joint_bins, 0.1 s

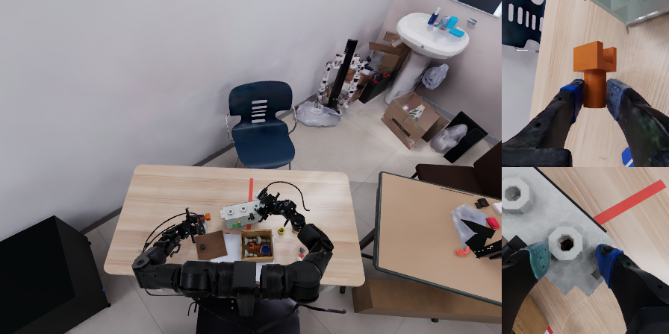R joints 46 28 -60 64 44 27 -31, 392 -25 134, 37 60 -71, 85 -52 1, 39. L joints -18 -63 55 74 5 -2 -22, 328 231 116, 69 -49 -54, -68 -18 -71, 17. Camera -161 -4 1321, 54 1 -84, 4 -100 1

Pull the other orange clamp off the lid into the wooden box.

128 128 128 127 128 129 129 109 128 128 128 128 128 128 128 0
